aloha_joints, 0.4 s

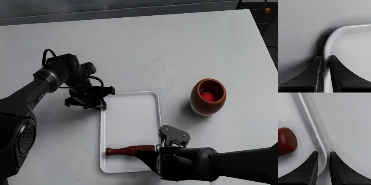R joints 71 101 -43 -20 36 108, 160 -69 19, 21 -4 -98, -48 -88 -7, 14. L joints -14 124 -87 -21 58 -4, 372 95 17, -4 -38 -92, -7 -92 38, 11. Camera 17 23 745, 47 -7 -88, -14 -99 0
[-0.252, 2.161, -1.512, -0.369, 1.012, -0.070, 0.11, 1.236, 1.760, -0.752, -0.354, 0.625, 1.889, 0.14]

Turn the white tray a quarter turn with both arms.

[-0.224, 2.102, -1.519, -0.381, 1.085, -0.060, 0.23, 1.238, 1.679, -0.792, -0.302, 0.734, 1.836, 0.28]
